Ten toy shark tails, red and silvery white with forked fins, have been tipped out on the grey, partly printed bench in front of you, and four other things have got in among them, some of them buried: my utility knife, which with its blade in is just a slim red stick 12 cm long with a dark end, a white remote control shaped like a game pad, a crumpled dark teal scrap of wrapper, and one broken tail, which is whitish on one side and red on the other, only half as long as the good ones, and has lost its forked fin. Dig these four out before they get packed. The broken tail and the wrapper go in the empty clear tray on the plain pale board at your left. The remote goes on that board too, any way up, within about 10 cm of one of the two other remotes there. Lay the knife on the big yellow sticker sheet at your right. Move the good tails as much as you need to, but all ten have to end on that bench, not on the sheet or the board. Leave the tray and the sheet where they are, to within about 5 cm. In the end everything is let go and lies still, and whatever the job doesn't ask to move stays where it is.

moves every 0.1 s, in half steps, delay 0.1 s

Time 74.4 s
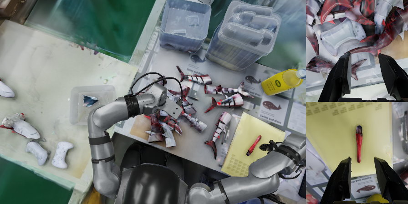C579 R613689241500600499423500564034e578632228 L512690281511599489442497419040e468632266

L588512410501522496500
L574538420501518496500
L545530451501510496500
L523510477502506497500
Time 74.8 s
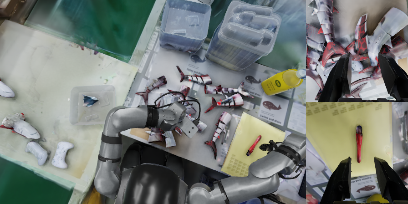C579 R613689241500600499423500564034e578632228 L526694266510599487433497426039e479633266

L511492495
L509492494
L509492494
L510492493
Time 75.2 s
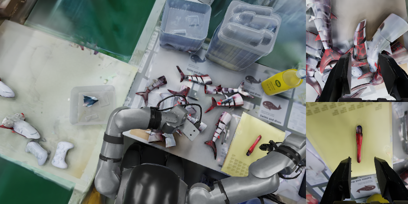C579 R613689241500600499423500564034e578632228 L527695265510599487433497426039e481634266

L508494496
L504494498
hold
hold
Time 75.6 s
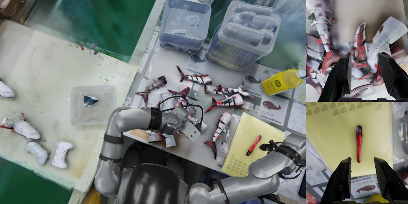C579 R613689241500600499423500564034e578632228 L528695264511599487431498427039e481634265

hold
hold
L505536503
L510570507
L510592503
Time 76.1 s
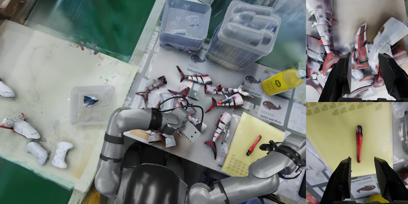C579 R613689241500600499423500564034e578632228 L529697264512598487431499428039e482636266

L508590503
L506572499
L503556500
L500532500
